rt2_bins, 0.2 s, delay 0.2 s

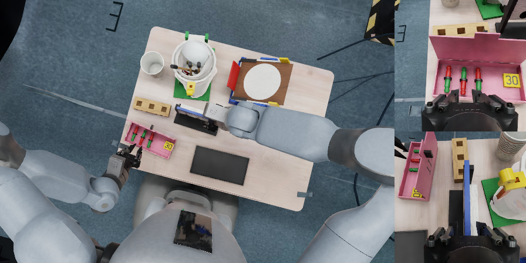R 374 38 132, 2 37 -93, 100 -5 0, 34. L 204 259 57, 50 -4 -87, -8 -100 0, 24. Camera 273 36 1138, 4 1 -100, 26 -97 0

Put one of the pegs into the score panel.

0 128 130 124 128 128 128 171 128 128 128 128 128 128 195
